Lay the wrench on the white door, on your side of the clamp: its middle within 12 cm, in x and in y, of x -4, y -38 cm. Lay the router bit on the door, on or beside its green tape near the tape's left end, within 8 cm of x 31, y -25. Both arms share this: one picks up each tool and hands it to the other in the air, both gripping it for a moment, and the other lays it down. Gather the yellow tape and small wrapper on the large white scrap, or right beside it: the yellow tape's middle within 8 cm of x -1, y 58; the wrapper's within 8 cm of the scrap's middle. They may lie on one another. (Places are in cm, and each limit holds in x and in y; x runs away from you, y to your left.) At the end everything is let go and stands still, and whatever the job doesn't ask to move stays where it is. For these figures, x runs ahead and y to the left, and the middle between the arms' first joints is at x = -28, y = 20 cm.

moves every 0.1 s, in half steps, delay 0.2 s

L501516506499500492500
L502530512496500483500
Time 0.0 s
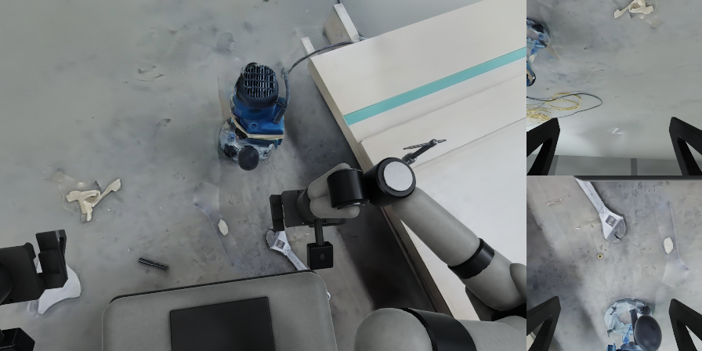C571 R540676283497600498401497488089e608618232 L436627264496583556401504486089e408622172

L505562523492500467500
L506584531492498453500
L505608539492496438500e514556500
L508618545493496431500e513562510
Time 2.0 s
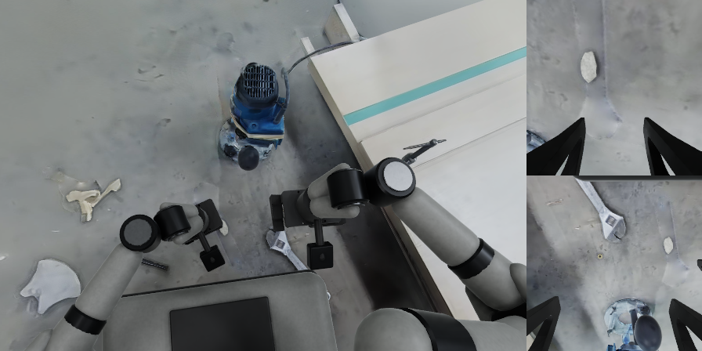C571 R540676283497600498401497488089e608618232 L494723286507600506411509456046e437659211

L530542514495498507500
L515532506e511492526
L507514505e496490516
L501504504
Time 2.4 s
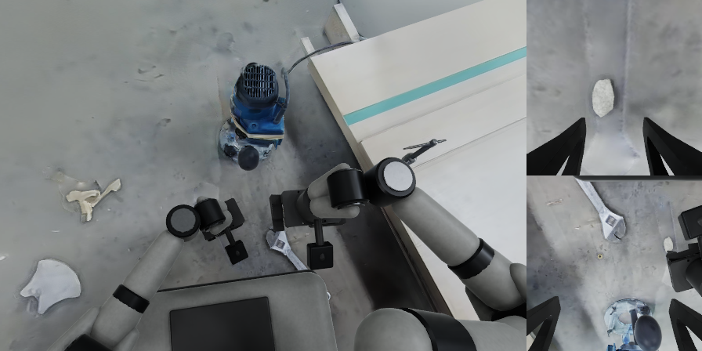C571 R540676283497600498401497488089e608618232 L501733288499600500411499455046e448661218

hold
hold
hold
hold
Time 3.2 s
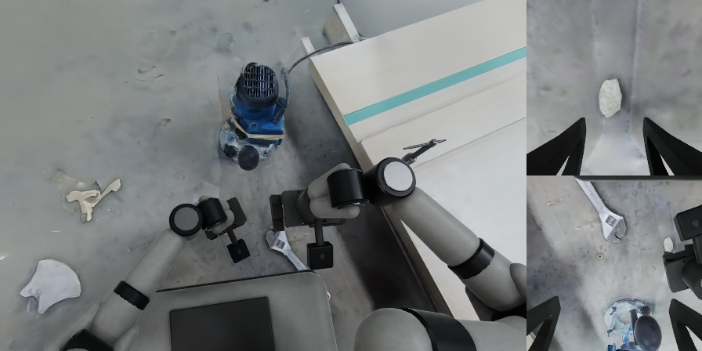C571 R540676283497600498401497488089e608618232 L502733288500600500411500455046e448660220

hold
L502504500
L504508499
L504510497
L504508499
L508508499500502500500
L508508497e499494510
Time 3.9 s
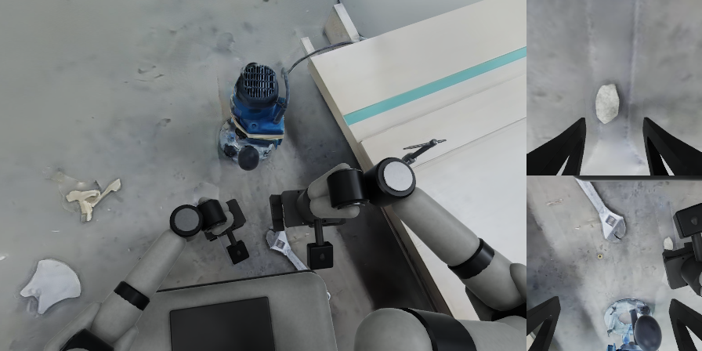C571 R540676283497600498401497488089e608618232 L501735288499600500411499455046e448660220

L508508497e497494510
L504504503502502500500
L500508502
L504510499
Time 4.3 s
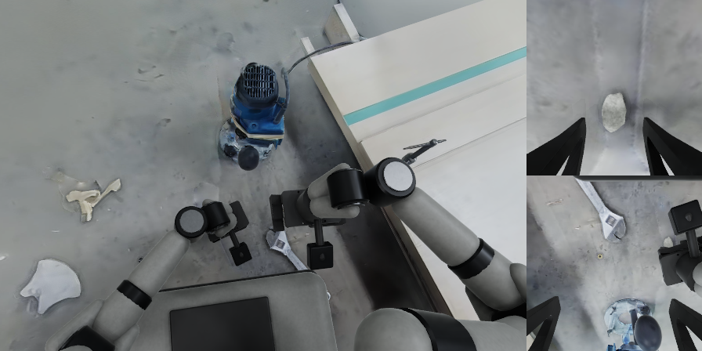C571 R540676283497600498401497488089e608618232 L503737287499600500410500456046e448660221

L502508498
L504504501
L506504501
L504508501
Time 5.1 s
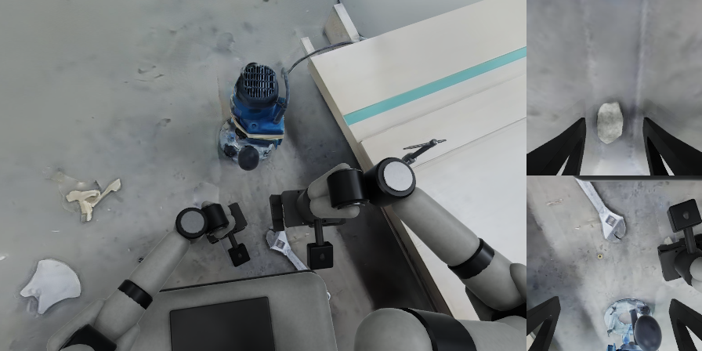C571 R540676283497600498401497488089e608618232 L503740287499600500410499456046e449660222

L504506501
L504508501
L504508501
L504508501
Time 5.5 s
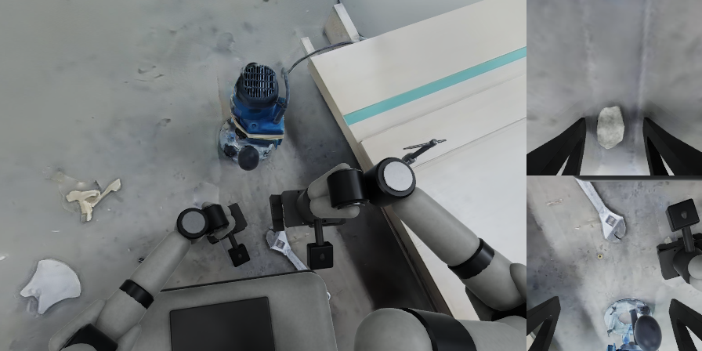C571 R540676283497600498401497488089e608618232 L503742287499600500410499456045e449660222

L500500500
hold
L500498500
L502496498
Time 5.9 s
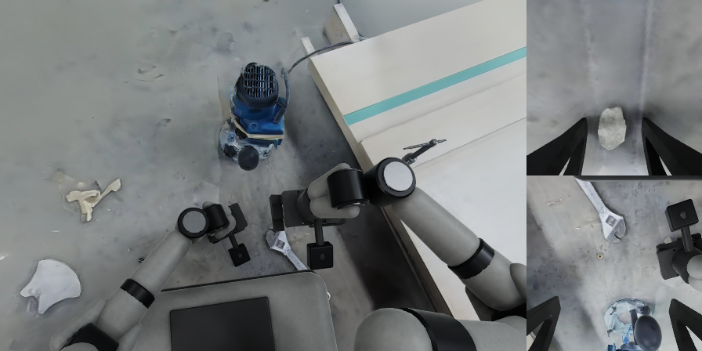C571 R540676283497600498401497488089e608618232 L503741287499600501410499457043e449660222

hold
hold
hold
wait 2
L498500500500500500490
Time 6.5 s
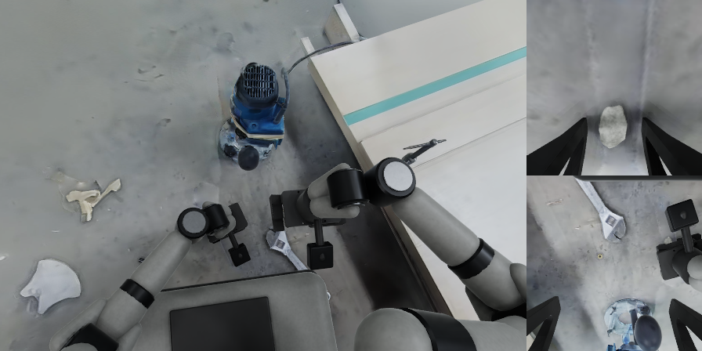C571 R540676283497600498401497488089e608618232 L503741287499600501410500456044e449660222

L500502500500500500490
L500500500500500500473
L500500500500500500480
L500500500500500500490
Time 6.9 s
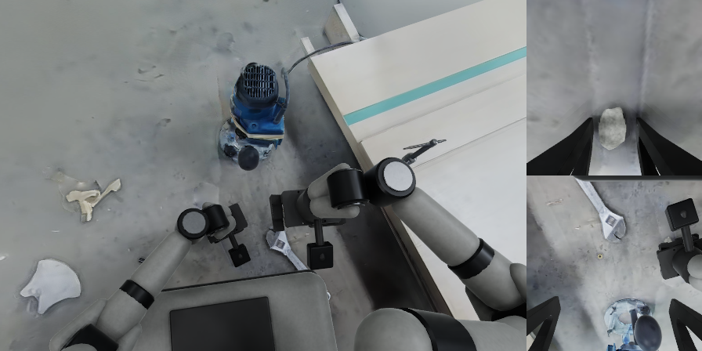C571 R540676283497600498401497488089e608618232 L503741287499600501410500456024e449660222

hold
hold
hold
L500500500500500500506
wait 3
L500490500
L500480500
Re503470506 L484460502
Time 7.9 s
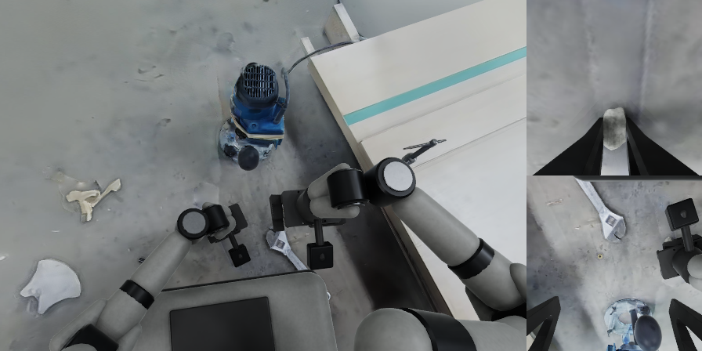C571 R540676283497600498401497488089e608617232 L503741287500600501410500457017e448660221

Re505462509 L468448500
R505496507 L434440499
R503498506 L405438504
R500514498500496500500e499480508 L369446501
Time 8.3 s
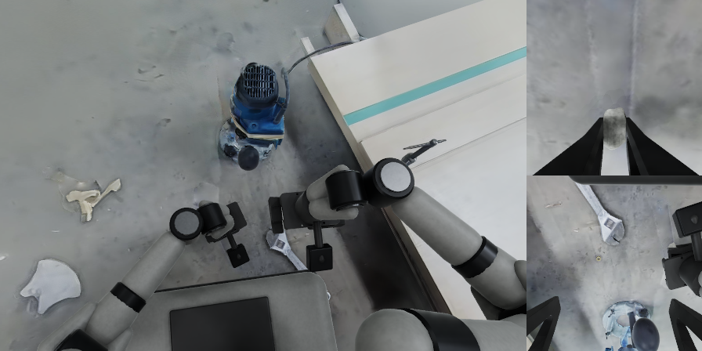C571 R539675282497600498401497488089e609614233 L500731286502600500410502457017e441658219

R500522498500490500500e496486512 L358456490
R500540500500478498500 L351474468e396434464
R497554504502470500500 L352484459e403428457
R491582495500458502500 L351490450
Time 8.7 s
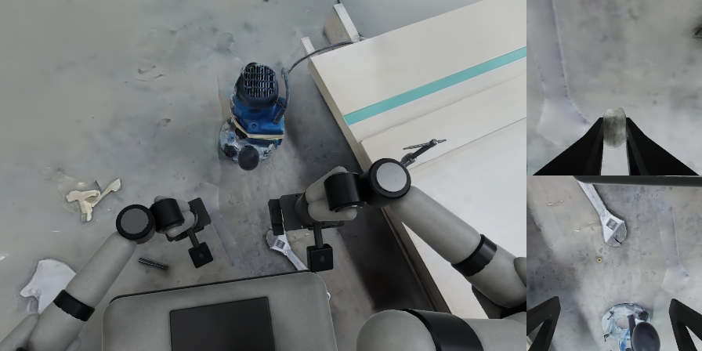C571 R540679283498600499402498480089e607617234 L474722284500600501410501456017e425649213

R491600491498450500500e457572517 L354494447
R486612486496446499500e446582515 L360506431
R483606490498444502500 L362506430e448430447
R484602496500448502500 L366514426e458436450
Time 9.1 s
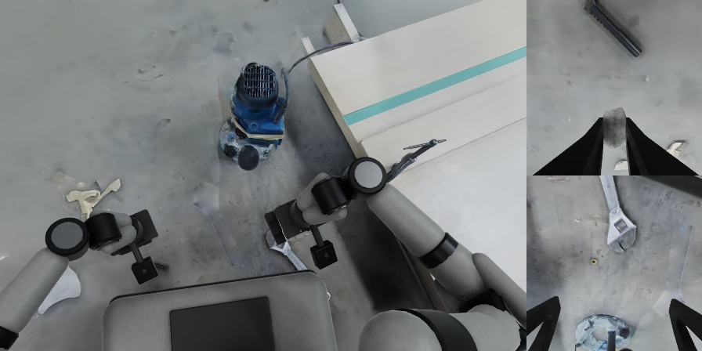C571 R541699282501600498414500449089e600630236 L446720274500600502410501456017e409634203

R482612484496450501500 L380526416
R490612487498448500500 L394542401494502499500
R494616501502442500500e473388597 L391548405
R506602513506446501500e462386604 L405550427
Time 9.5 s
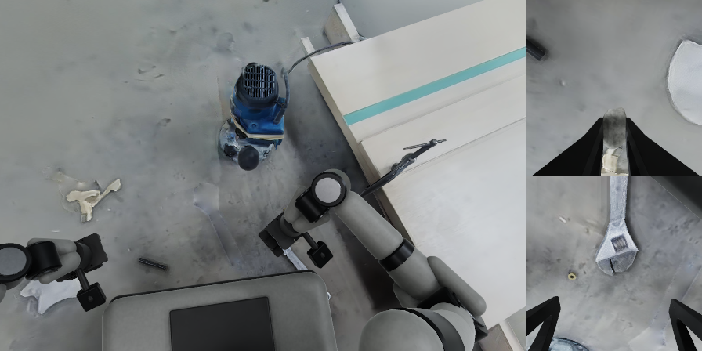C571 R537717280500600497427498431089e591637239 L424724259502600501410502457017e401623196

R522582519506452499500e454406589 L427552442
R529544528509470495500e462440558 L460548469
R518512531506490497500 L478546485e519558476
R498496514 L498532500e519554480
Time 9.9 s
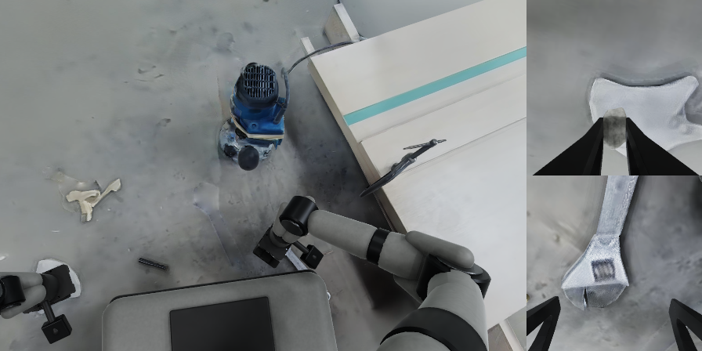C571 R540735279502600498445499417089e586627250 L408734247499600500410499457017e401620192

R499500496 L506526497
R509502491e492480513 L506514497
R511502491e492480513 L502506500
R510496497
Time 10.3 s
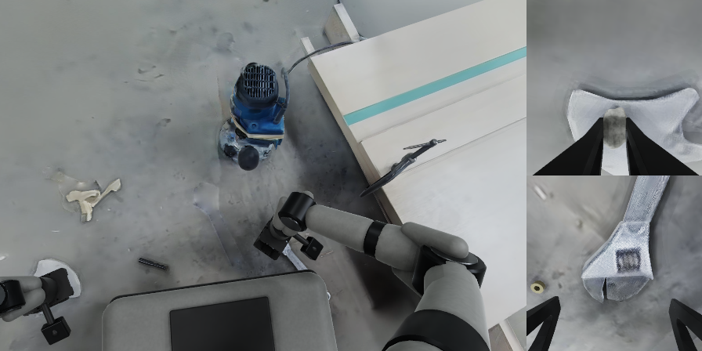C571 R537734281499600500445499416089e584624253 L407739247499600501410499456017e403627190

R503494508
R506500499
R505502493
R503500494
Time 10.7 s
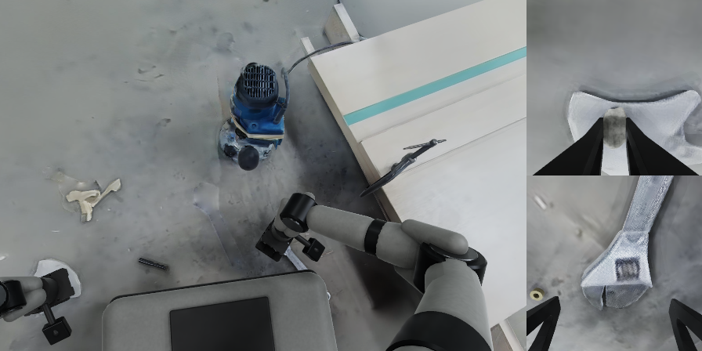C571 R538734282500600500446500416089e584623254 L407739247499600501410500456017e403628190

hold
hold
hold
hold
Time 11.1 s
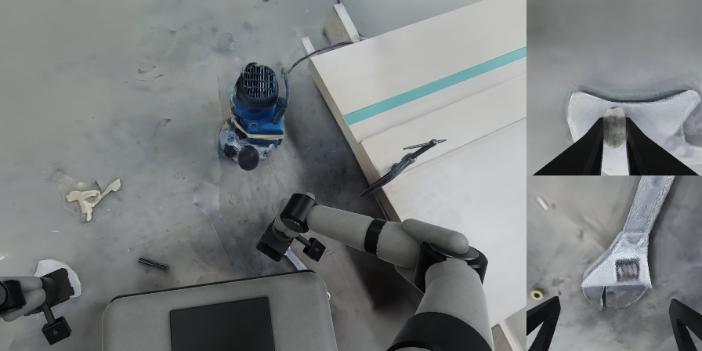C571 R538734282500600500447500415089e584622254 L407739247499600501410500456017e403628190

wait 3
R500504500
R498508500
R500512498500498498500
R494512497e480488516
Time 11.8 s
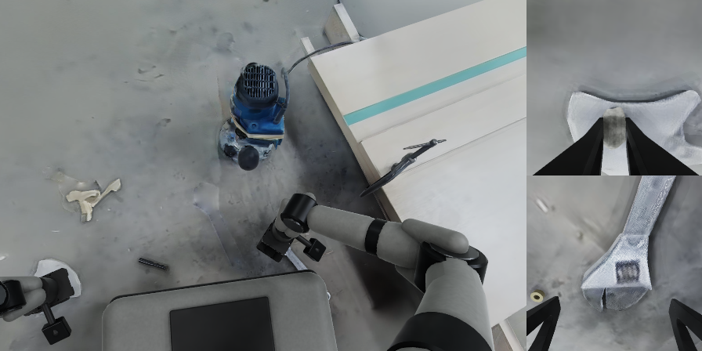C571 R539734282501600500446500416089e583622254 L407739247500600501410500456017e403628190

R494512497e477482519
R497506506
R493502519506498501500
R497508508
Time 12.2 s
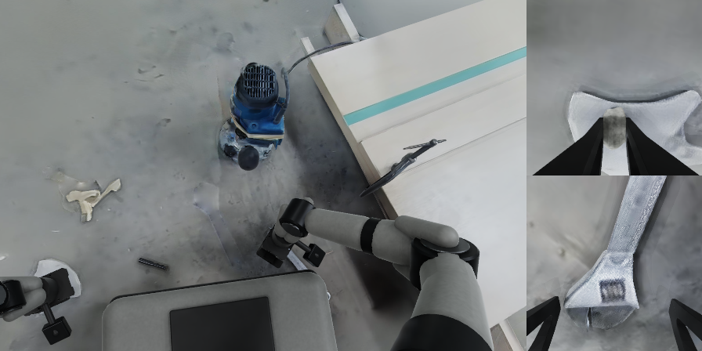C571 R538737280501600498447498415089e580621256 L408739247500600501410500456017e403628190

R497512504e478488515
R498512502e474486517
R496506503502496500500
R492504515
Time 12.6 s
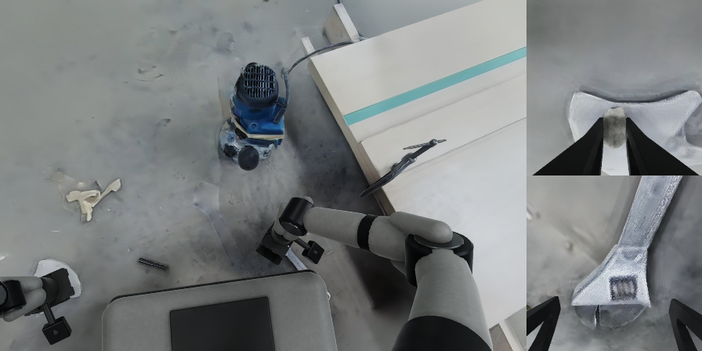C571 R539740278501600497447498415089e578620258 L408739247500600501410500456017e403628190

R497508508
R500512502e478494511
R496510499e474492513
R492506501
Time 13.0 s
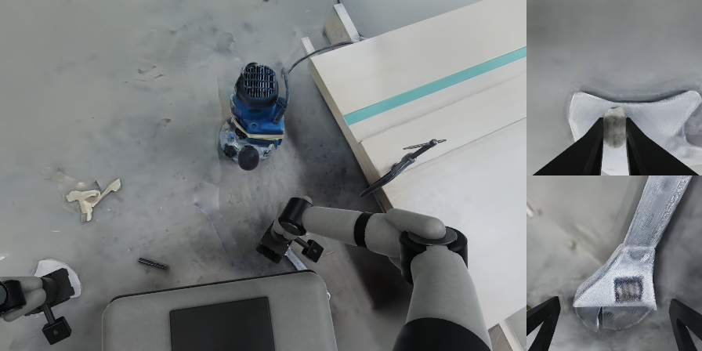C571 R539741280501600500448500414089e575620259 L408739247500600501410500457017e403628190

R491506507
R496508501
R498510502
R500500500
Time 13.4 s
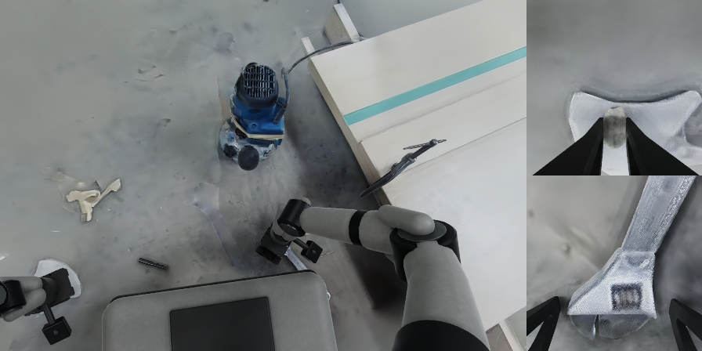C571 R538742281501600499448500414089e573619260 L408739247500600501410500457017e403628190

R500500500
R498498500
R498498500
hold
hold
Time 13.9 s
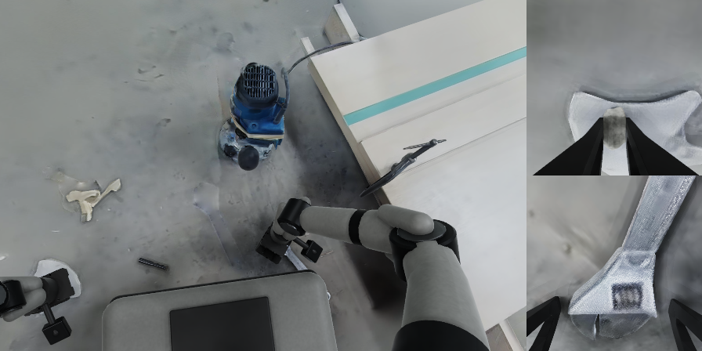C571 R539742281501600499448500414089e573619260 L408739247500600501410500456017e403628190

hold
hold
hold
hold
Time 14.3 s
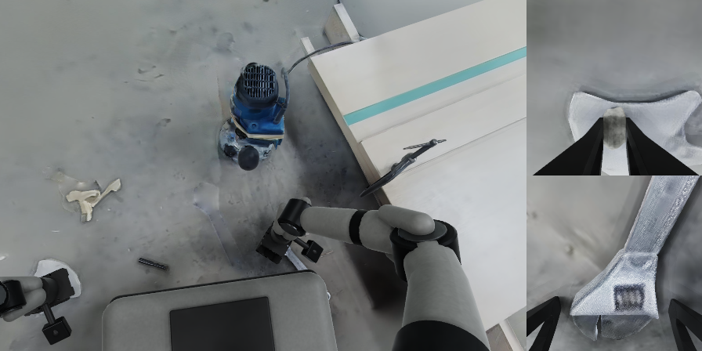C571 R539742281501600500448500414089e573619260 L408739247500600501410500456017e403628190

hold
R500500500498500500487 L500498500500500500518
R500498500498500500487 L500498500500500500518
R500498500500500500460 L502492502500500500512
